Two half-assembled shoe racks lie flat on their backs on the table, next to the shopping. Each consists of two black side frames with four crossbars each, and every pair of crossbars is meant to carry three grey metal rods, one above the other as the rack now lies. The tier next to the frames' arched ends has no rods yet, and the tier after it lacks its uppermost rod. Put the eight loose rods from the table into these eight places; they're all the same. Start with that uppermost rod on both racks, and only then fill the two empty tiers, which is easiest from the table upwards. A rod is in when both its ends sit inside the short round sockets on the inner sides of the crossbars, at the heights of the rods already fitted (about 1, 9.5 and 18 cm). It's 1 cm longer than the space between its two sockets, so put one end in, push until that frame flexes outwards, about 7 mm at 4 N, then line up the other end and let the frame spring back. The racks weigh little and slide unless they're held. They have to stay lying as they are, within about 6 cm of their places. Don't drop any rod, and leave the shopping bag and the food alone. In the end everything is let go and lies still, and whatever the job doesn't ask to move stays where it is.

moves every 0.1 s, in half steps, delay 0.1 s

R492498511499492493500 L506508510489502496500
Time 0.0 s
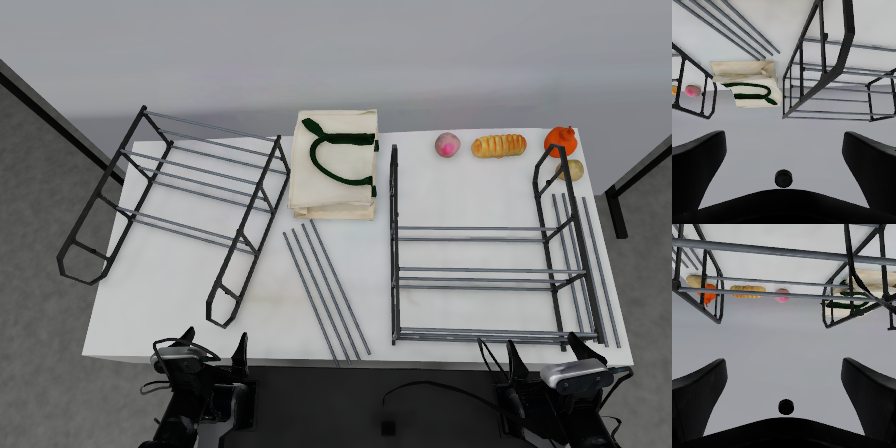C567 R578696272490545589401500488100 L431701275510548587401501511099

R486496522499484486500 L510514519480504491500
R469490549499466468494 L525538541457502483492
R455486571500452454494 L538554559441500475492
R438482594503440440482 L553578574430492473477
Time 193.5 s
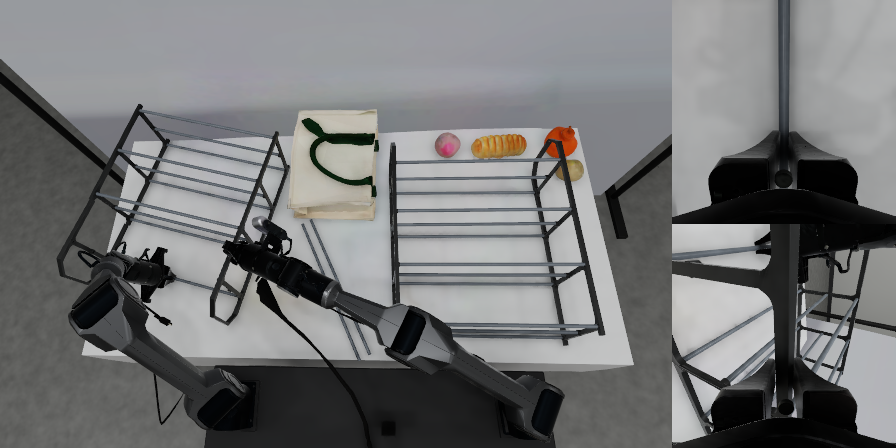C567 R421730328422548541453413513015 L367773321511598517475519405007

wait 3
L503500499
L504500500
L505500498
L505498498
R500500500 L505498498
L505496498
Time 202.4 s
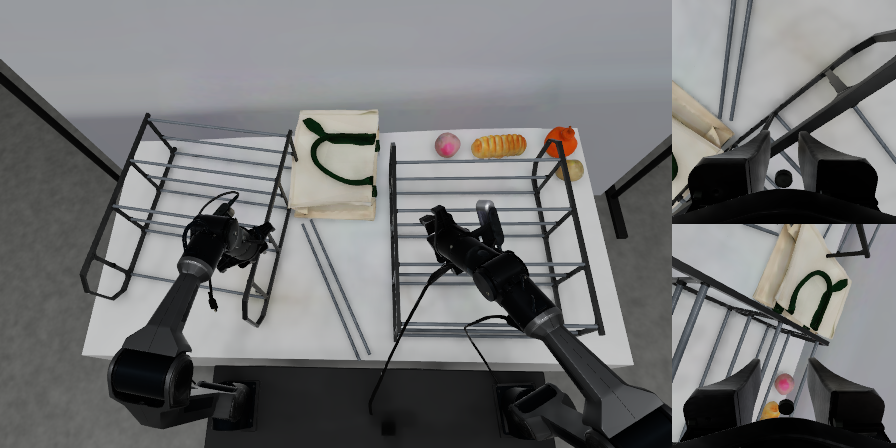C567 R537700328466570563468428562040 L444726322507599515421514440024

R500500500500500500500 L500500500500500500500
R500500500500500500500 L500500500500500500500
R499494502 L468488496498494499500
R495474504509500505500 L490494490
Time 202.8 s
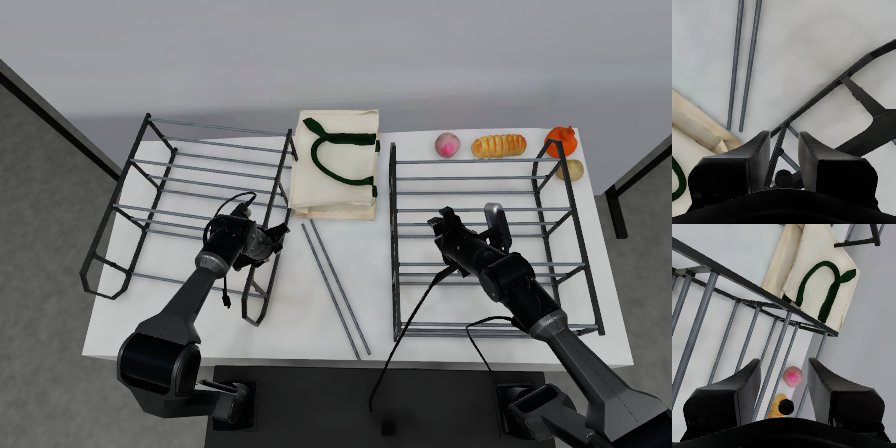C567 R539704326469573560468432566040 L446730324507599516421515440024

R493466510512500507500 L497496485495502502500
R493464510514498508500 L497496485495500502500
R492464511515498506500 L497496485495500502500
R492464511515498506500 L497496485495500502500
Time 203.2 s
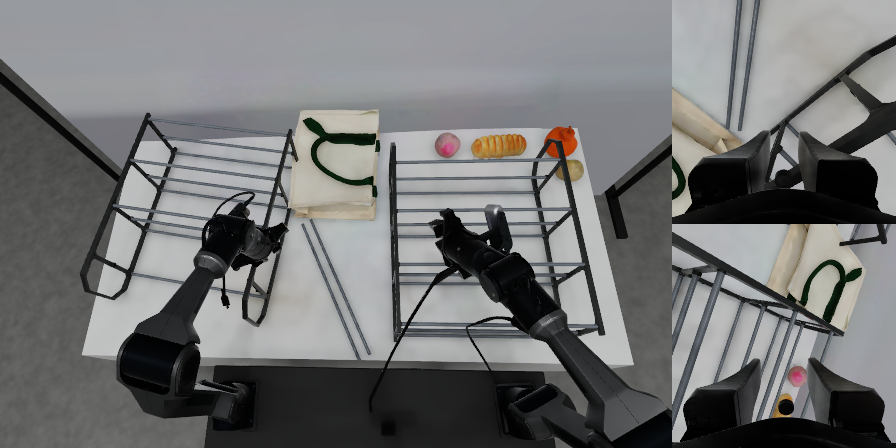C567 R539704326469574560468433566040 L446730324507599516421515441024

R490466510512498507500 L498496487
R492468507511498506500 L499496490
R493476505509498505500 L498498495
R496484503505500503500
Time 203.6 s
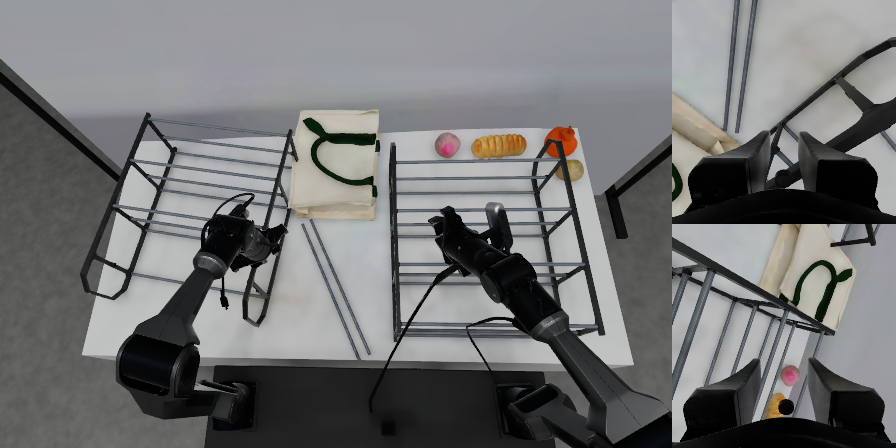C567 R539702327468571563468429563040 L446729323506599514421513441024

R496492503
hold
hold
hold
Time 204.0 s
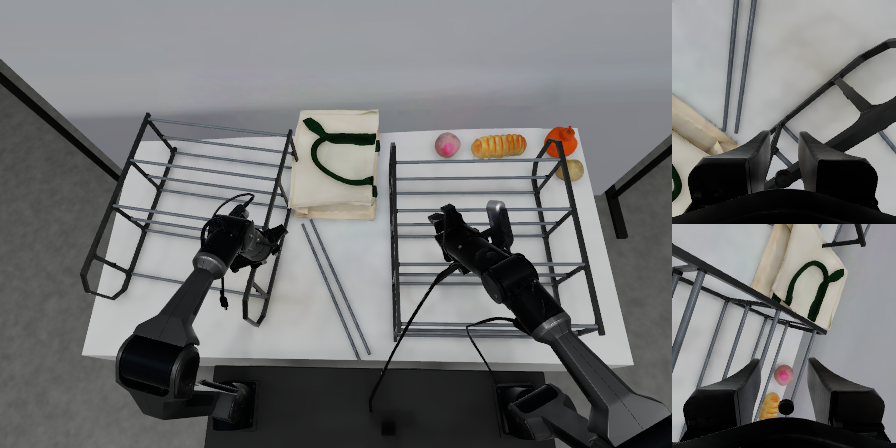C567 R538700328467569564469428562040 L446729322506599514421513441024

hold
hold
L507512499
L513524500
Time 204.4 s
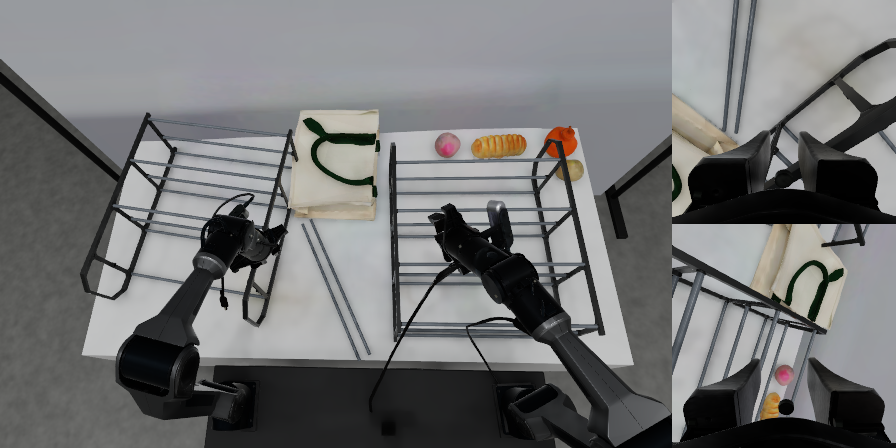C567 R538700328467569564470428562040 L446729322506599514421513441024

L501524498
L488524498
L474522497
L467518498
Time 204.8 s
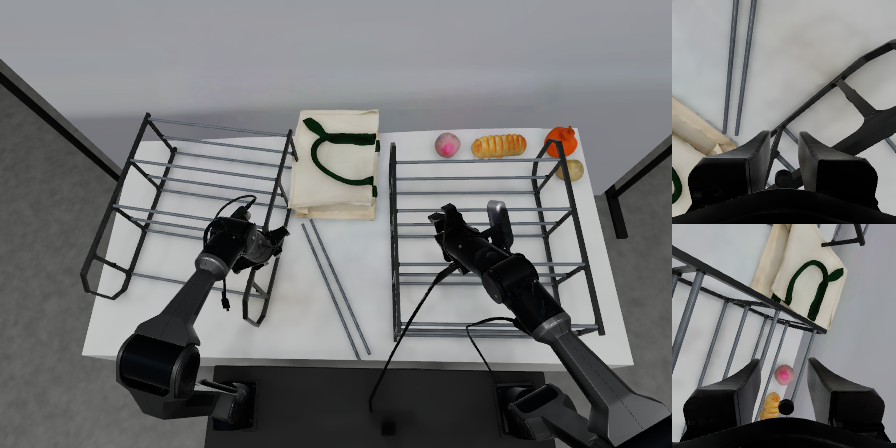C567 R538700328467569565470428562040 L445731322506599514420513441024

L461514497
L456512497497500501500
L456510497
L455508496
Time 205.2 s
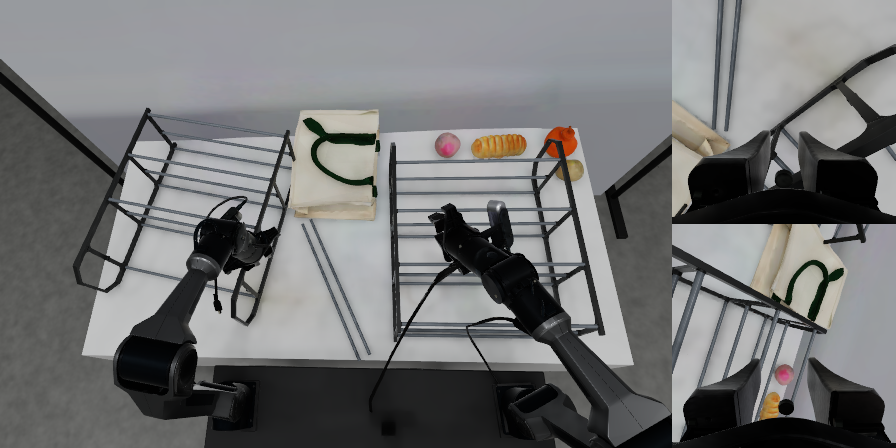C567 R538700328467569565470428562040 L440732322506599514420513441024

L457508495
L461506497
L474506497
L487506495
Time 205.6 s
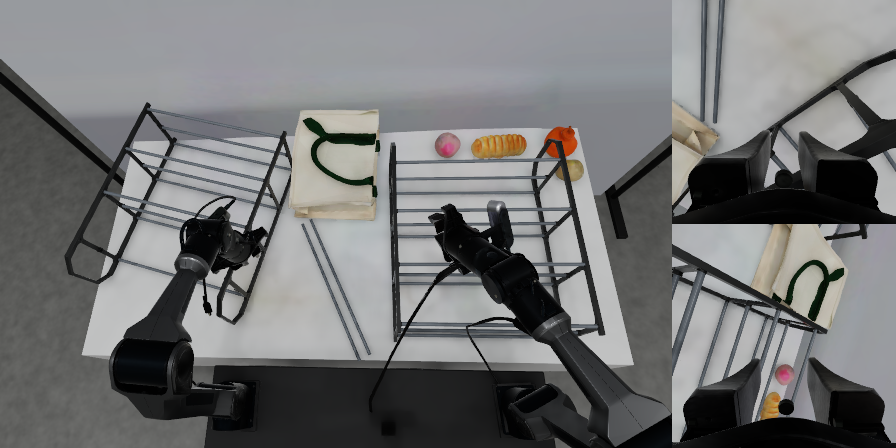C567 R538700328467569564470428562040 L433732323505599514420512442024

L494506494
L498506495
L498506495
L498506495
L497506496
L497506496
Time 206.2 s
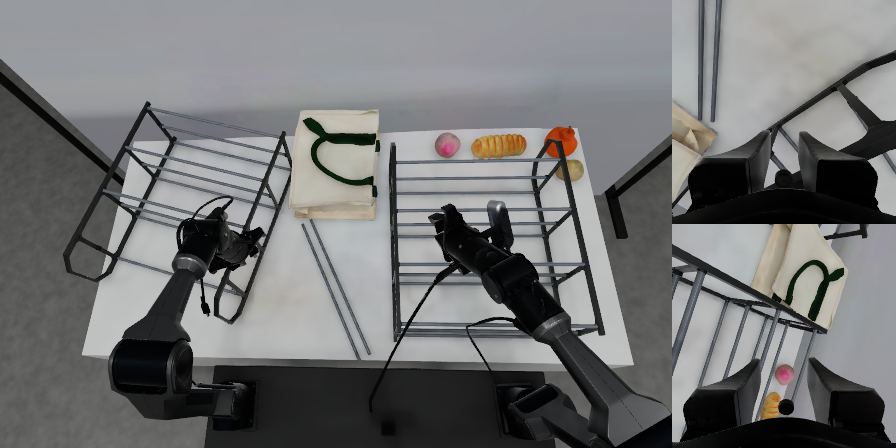C567 R538700328467569564470428562040 L433732322506599513420513441024

L499504497
hold
hold
hold
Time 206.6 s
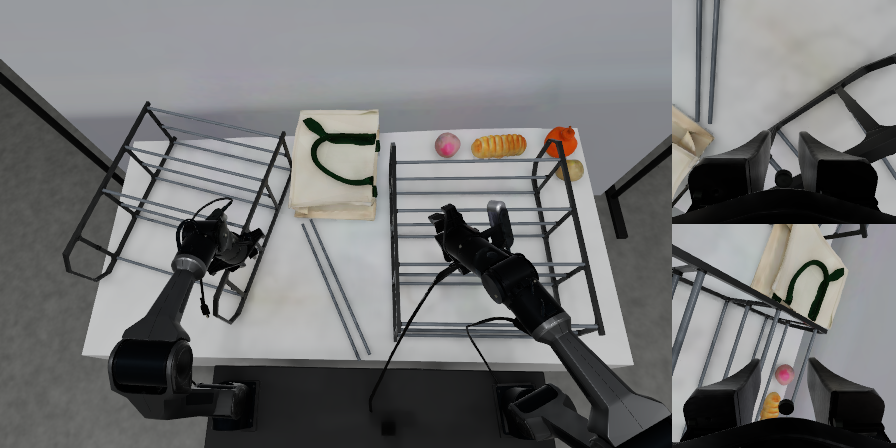C567 R538700328467569564470428562040 L432733322506599513420512441024

hold
L514496503
L530494503
L558492502
L580490503500502500500
L587504499498508504500
L584520496494514506500
